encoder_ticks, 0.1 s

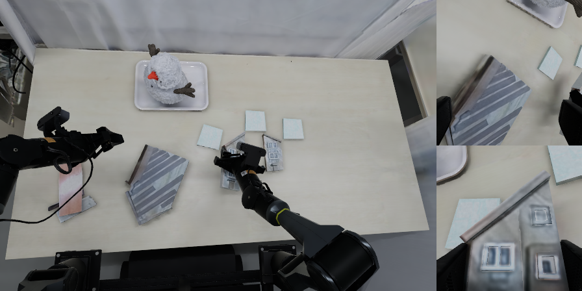R joints 33 99 -31 51 -21 -9, 338 -159 82, 68 11 -72, -13 -96 -26, 71. L joints -1 83 -59 -35 55 -2, 320 204 221, 31 -46 -84, 24 -81 53, 91. Camera 154 -1 871, 25 -13 -96, -1 -99 13
2427,3172,1695,2632,1805,1947,71,2041,2994,1380,1655,2679,2021,91

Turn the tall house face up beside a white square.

2440,3280,1749,2526,1628,1920,30,2099,2957,1435,1738,2593,2230,92
